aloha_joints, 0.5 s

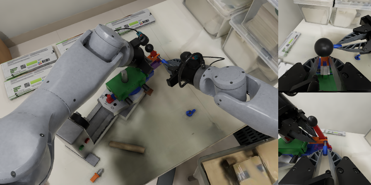R joints -106 -34 85 -115 56 24 -10, 473 -269 147, 85 20 -49, 23 -97 0, 12. L joints 7 -94 13 -48 -71 32 -28, 514 -214 145, 15 -61 -78, -97 -24 0, 28. Camera 117 23 809, 41 -21 -89, -47 -89 0
[0.130, -1.636, 0.233, -0.839, -1.232, 0.561, -0.491, 0.33, -1.847, -0.598, 1.491, -2.004, 0.972, 0.421, -0.174, 0.15]

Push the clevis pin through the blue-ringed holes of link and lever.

[0.134, -1.643, 0.237, -0.840, -1.229, 0.560, -0.487, 0.32, -1.847, -0.600, 1.486, -1.998, 0.972, 0.416, -0.170, 0.00]
